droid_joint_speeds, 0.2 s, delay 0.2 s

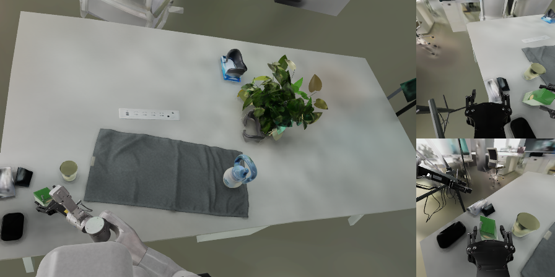R joints 7 10 -52 -101 16 31 -9, 397 130 76, 65 63 -42, 70 -71 0, 69. L joints 4 15 -24 -115 14 56 -53, 462 324 120, 77 -24 -60, -28 -96 2, 70. Camera 15 14 1236, 43 -39 -82, -19 -92 34

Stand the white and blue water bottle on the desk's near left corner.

[-0.24, 0.31, 0.03, -0.48, 0.02, 0.09, -0.05, 0.00, 0.00, 0.00, 0.00, 0.00, 0.00, 0.00, 0.00, 0.00]
